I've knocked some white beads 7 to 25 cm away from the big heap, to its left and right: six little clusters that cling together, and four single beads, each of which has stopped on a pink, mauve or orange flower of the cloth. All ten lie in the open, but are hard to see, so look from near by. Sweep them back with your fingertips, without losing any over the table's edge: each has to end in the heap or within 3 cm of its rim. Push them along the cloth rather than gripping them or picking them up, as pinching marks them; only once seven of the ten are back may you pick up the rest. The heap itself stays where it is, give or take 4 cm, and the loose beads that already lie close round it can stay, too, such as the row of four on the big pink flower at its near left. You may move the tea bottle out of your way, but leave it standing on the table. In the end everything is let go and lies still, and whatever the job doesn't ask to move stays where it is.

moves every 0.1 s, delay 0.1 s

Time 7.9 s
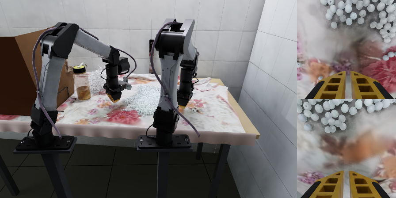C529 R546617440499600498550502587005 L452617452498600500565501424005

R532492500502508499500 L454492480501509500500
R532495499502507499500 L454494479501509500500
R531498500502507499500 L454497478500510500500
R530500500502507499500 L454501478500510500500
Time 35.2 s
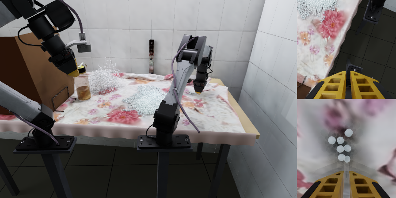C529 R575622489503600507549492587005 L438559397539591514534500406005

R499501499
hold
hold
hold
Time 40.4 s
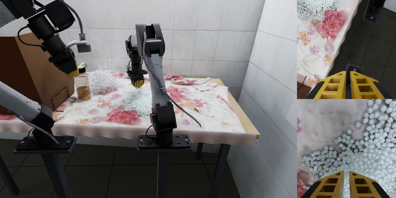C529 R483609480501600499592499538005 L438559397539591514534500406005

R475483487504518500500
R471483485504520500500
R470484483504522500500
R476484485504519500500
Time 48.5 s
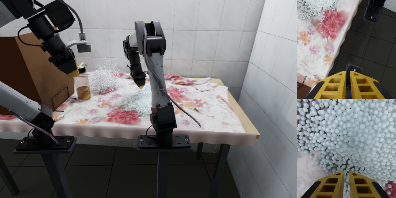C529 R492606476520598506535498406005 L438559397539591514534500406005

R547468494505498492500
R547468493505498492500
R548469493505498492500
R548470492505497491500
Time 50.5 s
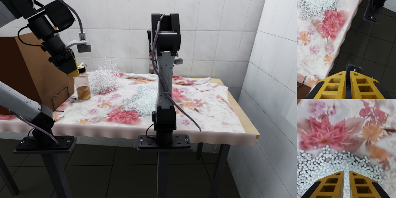C529 R528592471539591512537497407005 L438559397539591514534500406005

R507488498504499499500
R507488497503500499500
R507487497503500499500
R505489498
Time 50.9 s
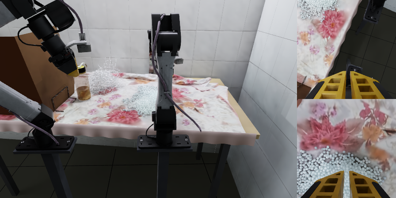C529 R529590471539591514537499407005 L438559397539591514534500406005

R503493498
R502498499
hold
hold
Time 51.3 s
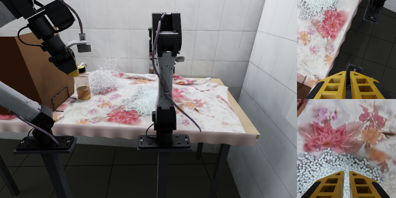C529 R530589471539591516537500407005 L438559397539591514534500406005

hold
hold
R500501500500500501540 L501500500500500500540
R500501500500500501540 L500500500500500500540
R499501500500500501540 L500500500500500500540
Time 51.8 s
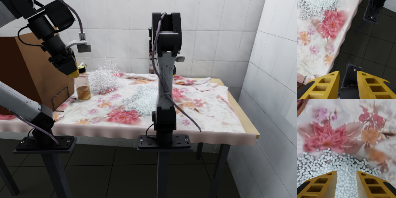C529 R530589471539591516537500407044 L438559397539591514534500406044

R498501500500500500540 L500500500500500500540
R498501500500500500538 L500500500500500500540
R498501500500500501518 L500500500500500500521
R498501500500500501505 L500500500500500500506
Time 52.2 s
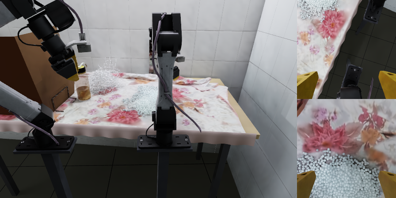C529 R530589471539591515537500407091 L438559397539591514534500406091

hold
hold
hold
hold
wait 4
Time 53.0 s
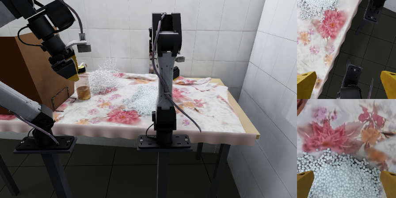C529 R530589471539591515537500407093 L438559397539591514534500406093

hold
hold
hold
hold
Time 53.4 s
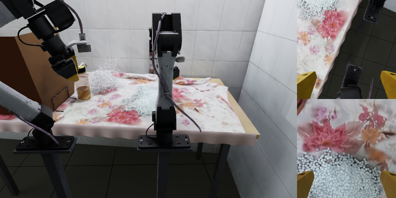C529 R530589471539591515537500407093 L438559397539591514534500406093

hold
hold
hold
hold
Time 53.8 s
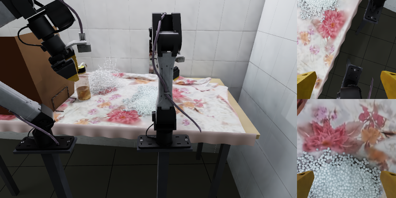C529 R530589471539591515537500407093 L438559397539591514534500406093

hold
hold
hold
hold
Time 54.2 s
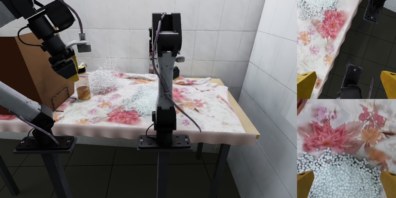C529 R530589471539591515537500407093 L438559397539591514534500406093

done
